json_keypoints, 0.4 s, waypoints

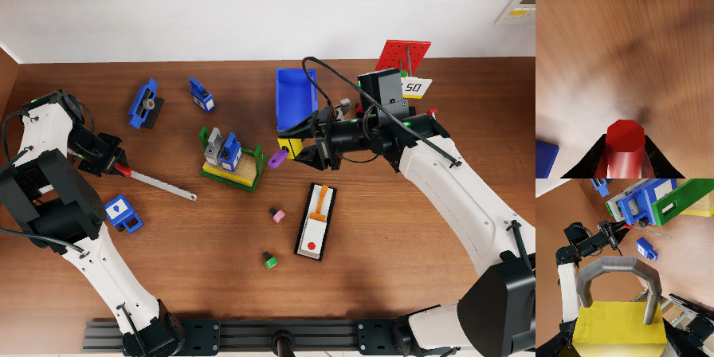R 349 -4 237, 10 90 -43, -53 -32 -78, 44. L 391 419 28, -5 -20 -98, 93 -37 2, 21. Camera 56 36 790, 37 1 -93, -1 -100 -1
{"right": {"points": [337.3, -111.3, 288.9, 365.9, 6.4, 261.8, 332.1, -14.1, 211.9]}, "left": {"points": [397.3, 442.0, 145.9, 409.8, 411.1, 28.8, 372.0, 426.1, 27.9]}}

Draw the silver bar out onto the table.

{"right": {"points": [338.3, -111.1, 289.4, 363.4, 4.6, 257.3, 336.3, -11.4, 218.0]}, "left": {"points": [401.6, 443.9, 136.5, 405.8, 419.7, 18.2, 380.1, 429.4, 18.5]}}
